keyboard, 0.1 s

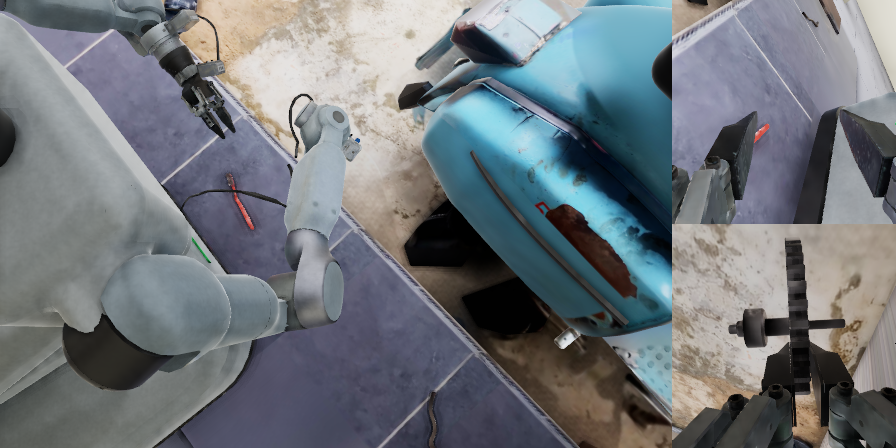R -51 1241 506, -11 90 41, -62 26 -74, 11. L -234 1072 421, 56 36 -75, -22 -80 -55, 54. Camera 1415, 0 98 20, 100 0 0

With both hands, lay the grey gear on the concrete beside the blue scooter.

R> f14 x11
